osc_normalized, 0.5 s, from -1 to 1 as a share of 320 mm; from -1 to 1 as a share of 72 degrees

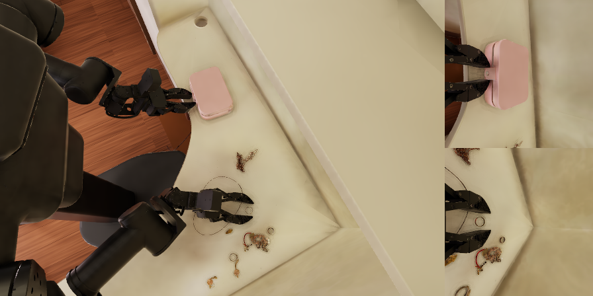R 406 -124 22, 85 -18 -50, -20 -98 0, 35. L 260 255 24, 79 20 -58, 24 -97 0, 25. Camera 323 -175 876, 3 28 -96, 99 -11 0

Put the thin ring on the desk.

[0.012, -0.002, -0.019, -0.002, 0.001, -0.003, 1.00, 0.061, 0.012, 0.202, -0.056, 0.215, -0.002, 0.58]
